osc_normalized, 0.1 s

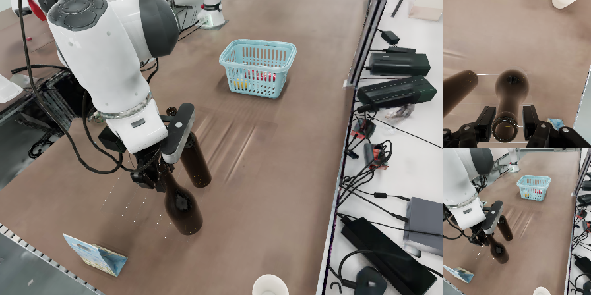R 592 -402 290, -1 1 -100, 21 -98 -1, 34. Camera 888 -614 742, -34 56 -75, 91 41 -11

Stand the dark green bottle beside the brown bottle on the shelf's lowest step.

[-0.005, 0.001, 0.000, 0.000, 0.000, 0.000, -0.61]
